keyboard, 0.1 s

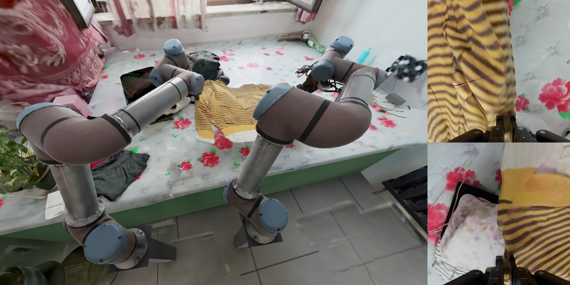R 502 549 762, -3 97 25, -99 0 -12, 10. L -101 551 757, 22 95 23, -98 21 6, 10. Camera 844, 0 79 61, 100 0 0

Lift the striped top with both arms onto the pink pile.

R> d8 r6 w4 x9 L> d9 r6 w2 x9
